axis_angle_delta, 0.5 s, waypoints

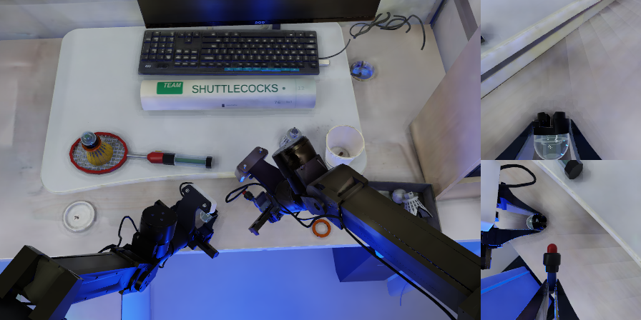R 298 -43 121, 22 47 -85, 73 -66 -18, 7. L 316 65 16, 59 -57 -57, -69 -72 0, 32. Camera 14 5 909, 43 -2 -90, -5 -100 -1

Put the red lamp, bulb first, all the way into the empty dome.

right position: 0.4 -1.2 0.7; rotation: -0.46 -0.53 0.71 11.2; gripper: 0.0
left position: 0.1 -3.2 4.8; rotation: -0.82 -0.07 -0.57 10.1; gripper: 0.0
